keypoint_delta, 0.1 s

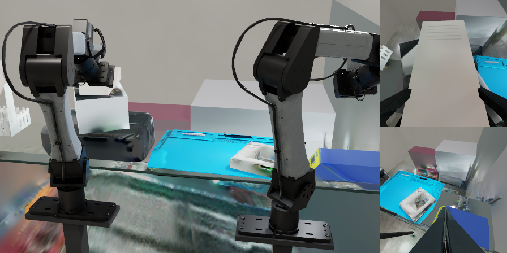R 395 321 1093, -14 51 85, 99 1 16, 0. L -282 352 1272, 6 64 77, 100 -2 -6, 80. Camera 580, 0 36 93, 100 0 0

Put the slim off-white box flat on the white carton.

R500500500500500500500500500 L499511497473502505502498495
